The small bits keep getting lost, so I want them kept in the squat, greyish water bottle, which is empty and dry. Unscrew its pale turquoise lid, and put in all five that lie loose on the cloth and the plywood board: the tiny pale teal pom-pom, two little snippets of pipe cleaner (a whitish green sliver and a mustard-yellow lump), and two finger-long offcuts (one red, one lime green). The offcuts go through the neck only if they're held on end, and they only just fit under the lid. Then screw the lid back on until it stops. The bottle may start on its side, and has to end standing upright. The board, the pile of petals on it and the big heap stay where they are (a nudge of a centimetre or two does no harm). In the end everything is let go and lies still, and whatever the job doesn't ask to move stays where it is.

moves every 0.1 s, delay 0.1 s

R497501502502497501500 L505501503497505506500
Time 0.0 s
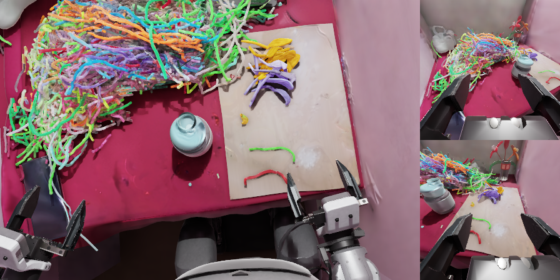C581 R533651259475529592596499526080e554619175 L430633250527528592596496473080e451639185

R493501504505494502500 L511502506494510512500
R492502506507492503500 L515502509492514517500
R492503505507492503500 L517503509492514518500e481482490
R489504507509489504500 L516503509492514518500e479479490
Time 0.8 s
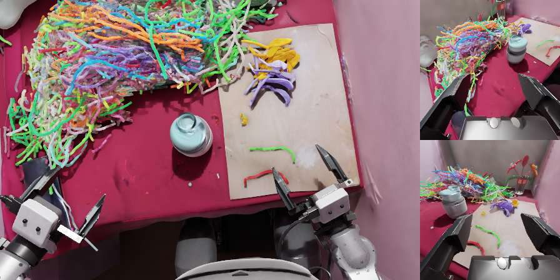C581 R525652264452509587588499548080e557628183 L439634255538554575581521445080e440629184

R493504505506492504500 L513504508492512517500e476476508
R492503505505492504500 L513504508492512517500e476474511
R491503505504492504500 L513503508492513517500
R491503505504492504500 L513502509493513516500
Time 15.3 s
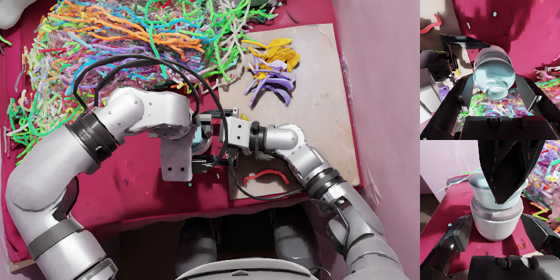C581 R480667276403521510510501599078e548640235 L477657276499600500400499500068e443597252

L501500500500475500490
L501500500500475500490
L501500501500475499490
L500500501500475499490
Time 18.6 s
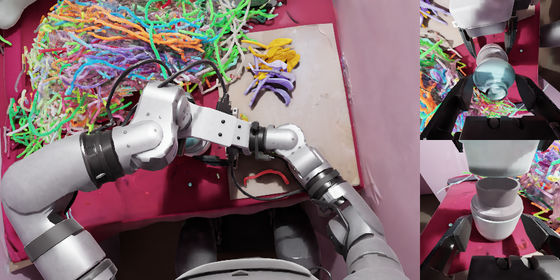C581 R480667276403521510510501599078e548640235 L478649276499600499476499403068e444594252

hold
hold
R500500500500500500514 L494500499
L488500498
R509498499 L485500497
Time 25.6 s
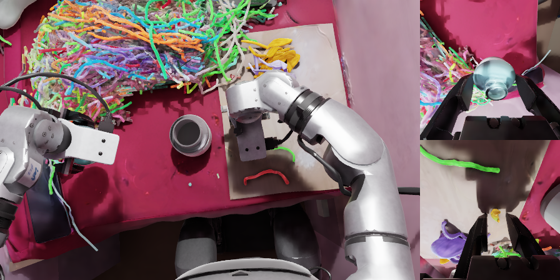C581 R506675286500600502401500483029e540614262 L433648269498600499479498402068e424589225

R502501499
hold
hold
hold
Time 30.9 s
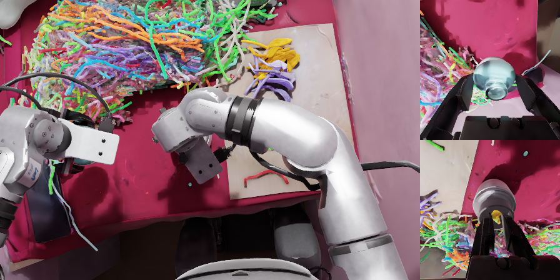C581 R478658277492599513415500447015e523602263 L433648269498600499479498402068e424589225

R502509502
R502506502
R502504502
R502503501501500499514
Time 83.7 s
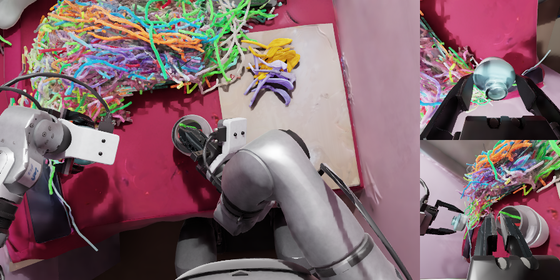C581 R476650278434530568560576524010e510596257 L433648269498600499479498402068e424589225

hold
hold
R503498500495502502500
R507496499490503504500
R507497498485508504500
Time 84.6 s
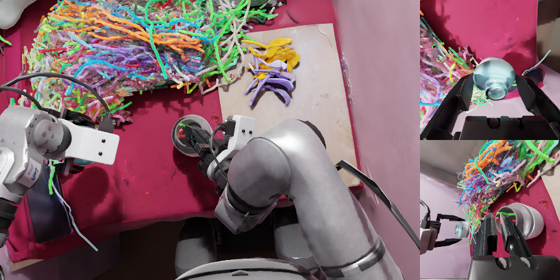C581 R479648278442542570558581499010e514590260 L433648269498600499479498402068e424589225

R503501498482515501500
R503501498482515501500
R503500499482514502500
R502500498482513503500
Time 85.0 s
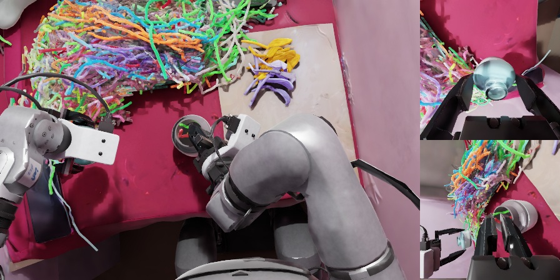C581 R482649278455556570555579472010e517585260 L433648269498600499479498402068e424589225

R502500498482513503500
R500500498481512503500
R500499499481512504500
R499498501481511505500
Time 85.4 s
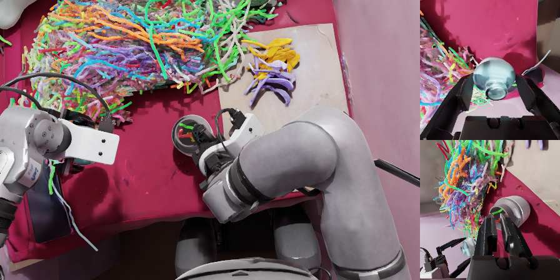C581 R484649278465570562547571447010e521581261 L433648269498600499479498402068e424589225

R497498500481510506500
R497497502482509507500
R495496503482508508500
R495496503482508509500
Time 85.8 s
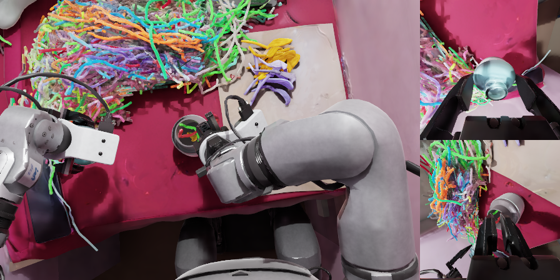C581 R486650279469582549535558426010e528579262 L433648269498600499479498402068e424589225

R495496503481507509500
R495496503481507509500
R496495504482507509500
R495495503482506509500
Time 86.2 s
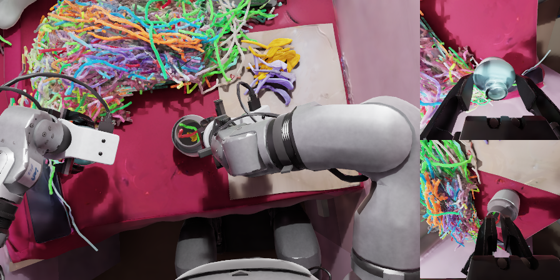C581 R487651279467590529520537409010e536579263 L433648269498600499479498402068e424589225

R496494504482506509500
R497493504482506509500
R499493504482506509500
R499493504482506510500
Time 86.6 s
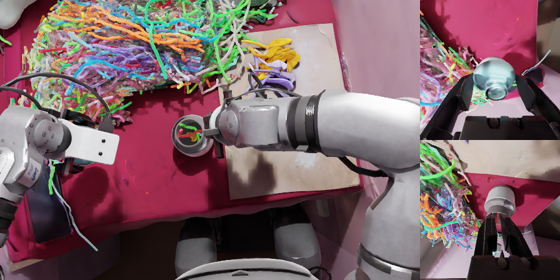C581 R489651280462592513511518402010e540580264 L433648269498600499479498402068e424589225

R499492504482506510500
R499492505482506510500e507504500
R499492504482506510500e505504500
R498493503478521506500
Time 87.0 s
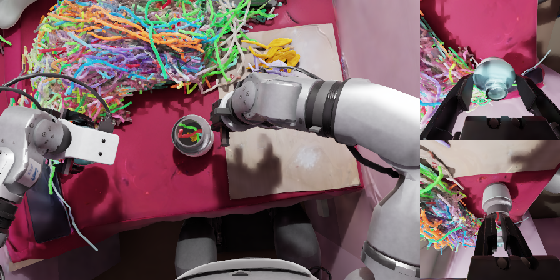C581 R490650280453588494501494400010e544583264 L433648269498600499479498402068e424589225

R497494503475536501500
R497494501471546497500
R495494500470549497500
R495494499470549497500
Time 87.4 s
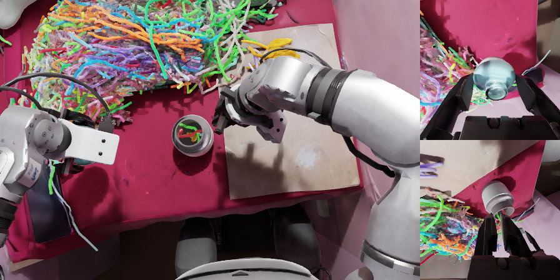C581 R492651281452587491455467417010e543584264 L433648269498600499479498402068e424589225

R493493498470549498500
R493492498470549498500
R493493499470549498500
R494493501470550498500e512508499
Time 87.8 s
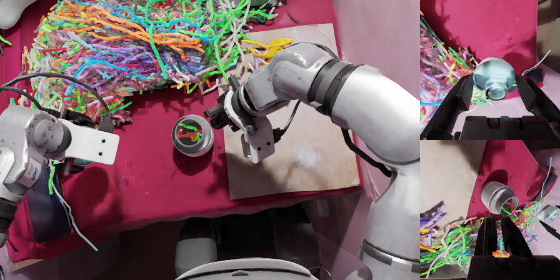C581 R492651280453587490421453462010e544586265 L433648269498600499479498402068e424589225

R495494502470550498500e514507499
R493492501470550498500
R491491501471549498500
R494496502474535501500
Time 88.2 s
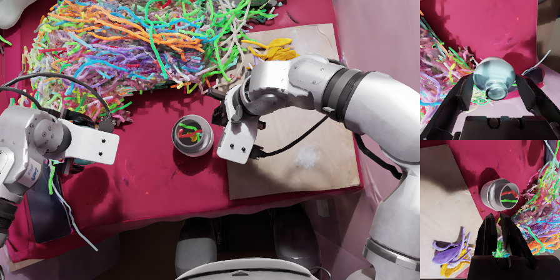C581 R492651280452587489415457530010e548588264 L433648269498600499479498402068e424589225

R496499504477521506500
R495501507480511510500
R492498509482509513500
R493499510483510513500
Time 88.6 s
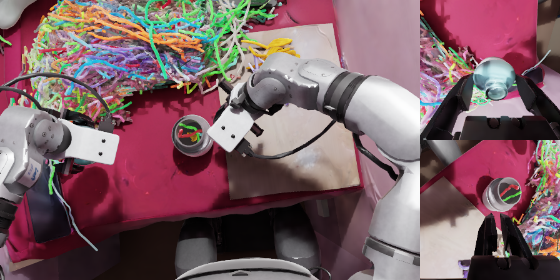C581 R492654279445580476429470564010e548595264 L433648269498600499479498402068e424589225

R495501509484511514500
R494502510486513515540
R495504509487514515540
R495505508488515515540
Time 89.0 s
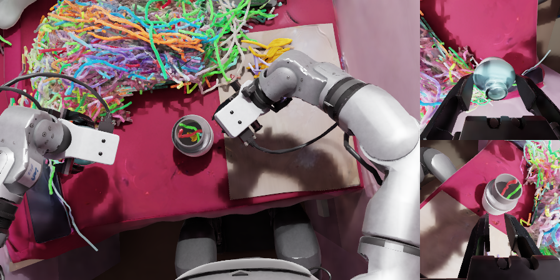C581 R492659279433568469441476577034e548605264 L433648269498600499479498402068e424589225

R495505507488515515536
R494504505488515515524
R493503505489515515510
R493502504489516515500
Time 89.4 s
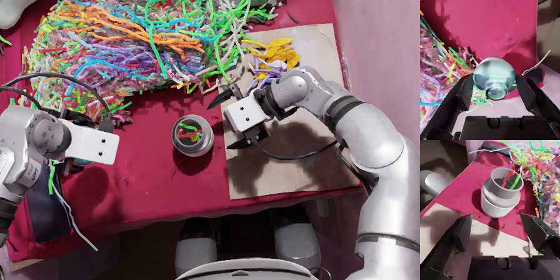C581 R492664279420553471457484589079e548615260 L433648269498600499479498402068e424589225

R492502502489516516500
R495497504494511511500
R495496505495511510500
R495497503495510510500
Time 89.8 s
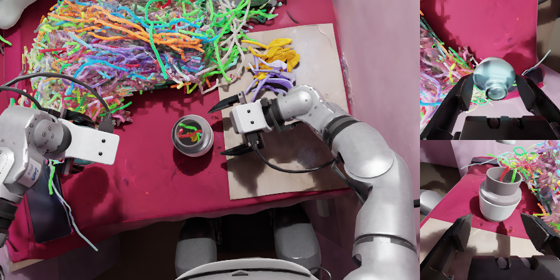C581 R490667277410538479474491596080e548623256 L433648269498600499479498402068e424589225

R494499502493511511500
R494498502494511510500
R496499503494511510500
R496499501494511510500
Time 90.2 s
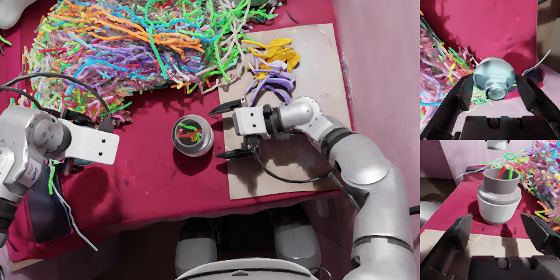C581 R488668276405528485484497599080e548626253 L433648269498600499479498402068e424589225

R497499503496509508500
R498496504498506505500
R498496505500504503500
R499496504500502502500
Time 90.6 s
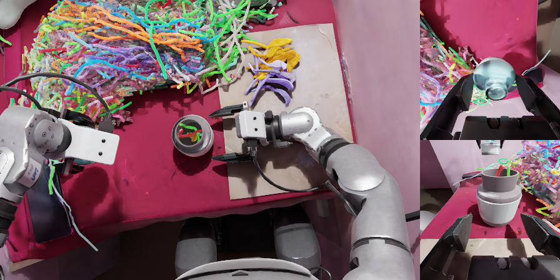C581 R487669275403522491491501600080e548629251 L433648269498600499479498402068e424589225

R500497504
R500497503
R499497504
R500498502
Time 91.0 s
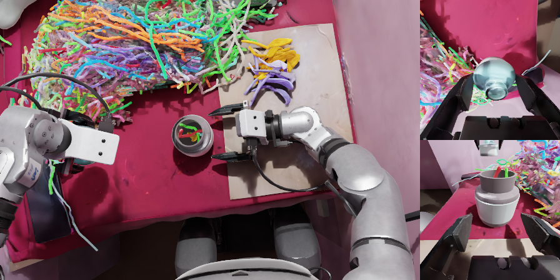C581 R487668276403521492492501600080e548629251 L433648269498600499479498402068e424589225

R500498502
hold
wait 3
R495499499 L515500502
R490497499 L530500505
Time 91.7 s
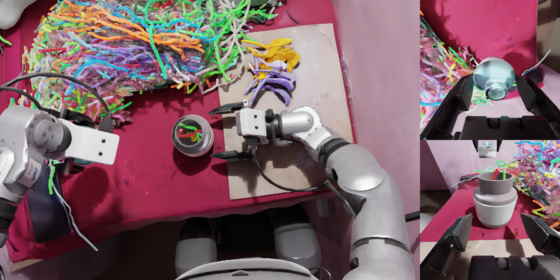C581 R487668276402520493493500600080e547629251 L433648269498600499479498402068e424589226

R486497498500500501500 L541500507
R489499498 L529498505
R490501497 L528498505
R490502498 L532498506
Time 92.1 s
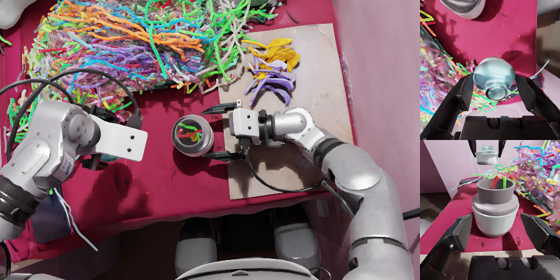C581 R483666276402517494494501600080e546629251 L445649271498600498480498402068e427589232

R489501498 L541498508
R492502498 L528498505
R496502498 L524497505
R497502498 L524497505
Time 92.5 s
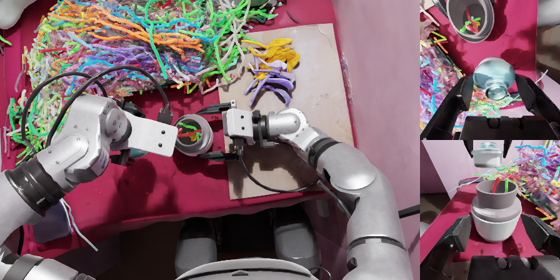C581 R481666276402517494495501600080e545630251 L456649272498600498479497402068e431589239

R498501498 L531497507
R499501499 L531497506
R499501498501498499460 L528497507
R500501499501498499460 L524497506
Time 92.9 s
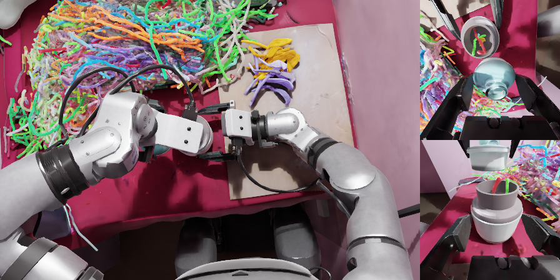C581 R480666276402518494494501600079e545629251 L468649273498600497477497403068e437589246

R500501499500499499460 L519497507502498500490
R500501499500500499460 L516496506
R500502499500500499460 L513496506
L510496505
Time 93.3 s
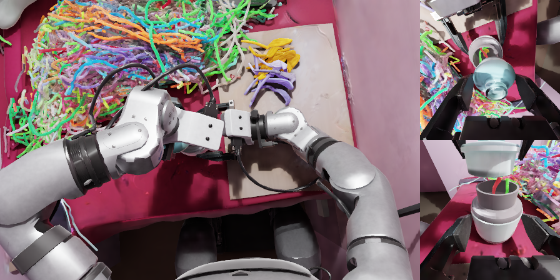C581 R480666276402518494494500600079e545629252 L474649274498600497478497402068e441590250

L509497505
L507497504
L506496505
L506496504
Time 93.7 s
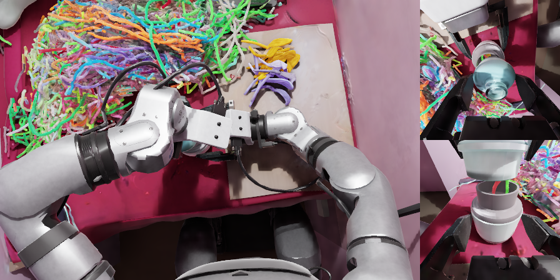C581 R480666276402518493493500600079e545629252 L477649274498600497479497402068e444590252

L506496504
L506497504
L504497504
L502497504
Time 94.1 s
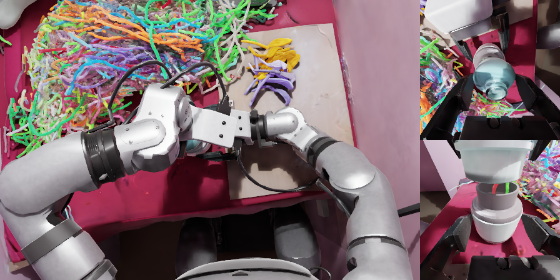C581 R480666276402518493493500600079e545629252 L479649275498600497479497402068e445590253

L501497503
L501497503
L501497503
L501497503
L501497502
L500498502
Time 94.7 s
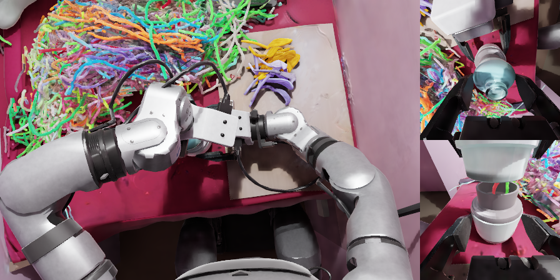C581 R480666276402518493493500600079e545629252 L479649275498600498479498402068e445590253

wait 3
L500504501
L500508502
L499513502
L499516500
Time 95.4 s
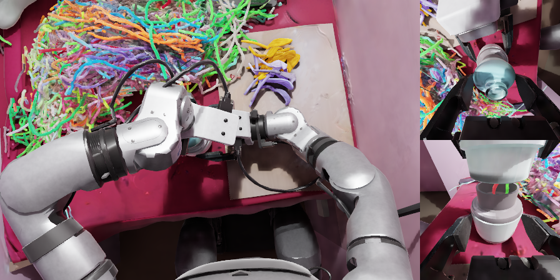C581 R480666276402518493493500600079e545629252 L479649276498600500479499402068e446591253

L499514499
L499512499
L499511500
L500510500
